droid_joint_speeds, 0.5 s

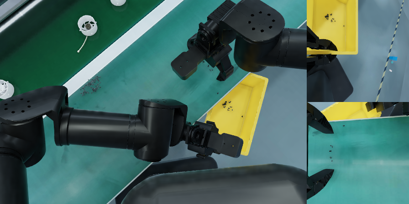R joints -67 -45 92 -112 18 35 83, 371 -162 -2, -12 -7 -99, 83 53 -14, 94. L joints 125 163 74 -112 27 43 -17, 139 -173 -64, -24 -57 -79, -89 46 -6, 4. Camera 161 31 755, 17 -3 -99, -16 -99 0

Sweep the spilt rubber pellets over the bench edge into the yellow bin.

[-0.02, -0.11, 0.00, -0.21, 0.01, 0.09, 0.05, 0.00, 0.02, -0.08, -0.01, -0.10, -0.03, 0.02, 0.02, 1.00]
